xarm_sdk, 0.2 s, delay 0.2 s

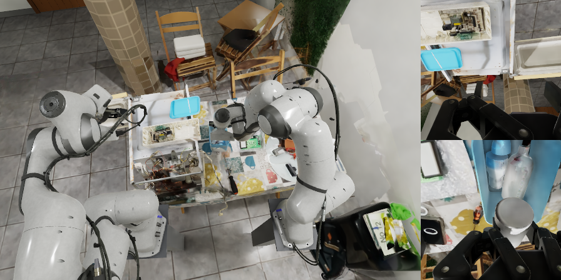R 537 -46 169, 40 -2 -92, 10 99 2, 43. L 352 407 593, 49 -2 -87, -1 100 -3, 88. Camera -174 32 1330, 47 -1 -88, -5 -100 -2
right.set_servo_cartesian([537.4, -45.6, 168.6, 178.6, 23.5, 173.5])
right.set_gripper_position(409)
left.set_servo_cartesian([352.2, 407.1, 592.6, -177.8, 29.6, -178.1])
left.set_gripper_position(844)

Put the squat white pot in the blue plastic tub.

right.set_servo_cartesian([541.2, -44.7, 164.2, 178.9, 23.4, 173.7])
right.set_gripper_position(25)
left.set_gripper_position(850)
